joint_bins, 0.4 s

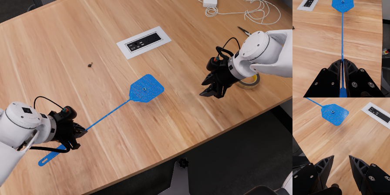R joints 63 -19 -93 -104 71 20 26, 401 -342 124, 33 32 -89, 71 -70 1, 42. L joints 17 -41 0 -87 -40 33 -45, 464 103 93, 11 -49 -87, -97 -23 0, 5. Camera 99 51 809, 46 -24 -86, -46 -89 0

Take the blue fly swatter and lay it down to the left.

158 141 91 136 150 134 103 126 135 146 124 133 119 126 139 0
